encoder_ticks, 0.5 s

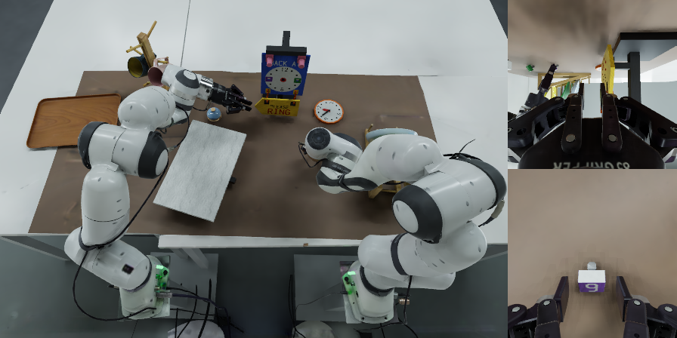R joints -17 -2 39 -149 -43 155 92, 448 -249 16, 32 -18 -93, -49 -87 0, 48. L joints -32 32 11 -96 -79 112 -58, 630 37 112, -5 -88 -47, 100 -6 1, 24. Camera -168 -4 1145, 44 1 -90, 2 -100 0
1858,2029,2490,357,1553,3807,3096,48,1684,2408,2175,955,1149,3326,1388,24

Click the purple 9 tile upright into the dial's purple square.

1859,2021,2491,355,1554,3806,3097,48,1684,2408,2175,955,1149,3325,1388,24
